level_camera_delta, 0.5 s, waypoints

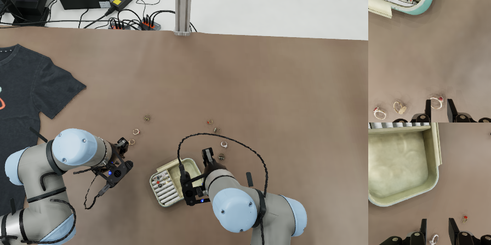R 92 757 201, -7 82 56, -27 -56 79, 30. L -193 803 220, 10 98 18, -68 19 -71, 23. Camera 844, 2 92 40, 100 -3 0

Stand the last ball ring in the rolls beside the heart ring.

R526522513498460461501 L499501499521538516499
